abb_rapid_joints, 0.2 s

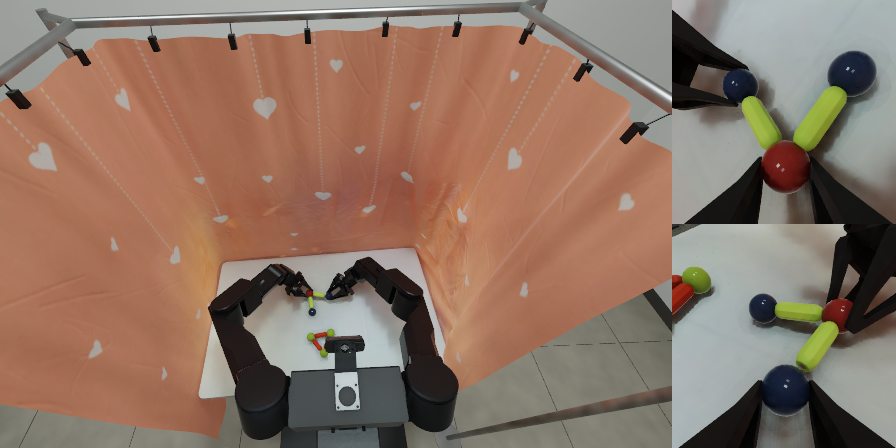R joints -60 7 78 -37 10 69 -47, 457 37 36, -37 79 -49, 90 44 4, 33. L joints 62 -31 -86 60 -34 -40 59, 474 137 35, -23 -70 -68, -62 64 -46, 33. Camera -117 26 1252, 63 -2 -78, -3 -100 -1
T_ROB_R: MoveAbsJ [-60.4,6.6,77.6,-37.1,10.1,69.1,-46.5], vmax, fine, tool0;
T_ROB_R: g_MoveTo 33.1;
T_ROB_L: MoveAbsJ [62.4,-30.7,-86.0,60.3,-33.6,-40.2,58.8], vmax, fine, tool0;
T_ROB_L: g_MoveTo 33.1;

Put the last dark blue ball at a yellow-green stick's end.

T_ROB_R: MoveAbsJ [-60.5,6.2,77.6,-36.7,10.2,68.8,-46.8], vmax, fine, tool0;
T_ROB_R: g_MoveTo 22.9;
T_ROB_L: MoveAbsJ [62.4,-30.7,-86.1,60.5,-33.7,-40.2,58.6], vmax, fine, tool0;
T_ROB_L: g_MoveTo 26.1;
